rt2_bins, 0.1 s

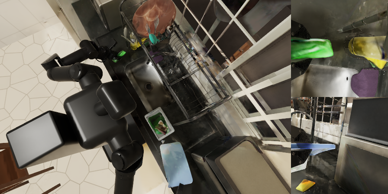R 156 -577 251, 78 59 -22, -5 -29 -96, 11. L 242 506 111, 53 10 -84, 20 -98 1, 37. Camera 118 -183 1310, 12 21 -97, 87 -49 0

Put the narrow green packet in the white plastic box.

0 128 128 128 128 128 128 255 127 128 125 128 129 128 255
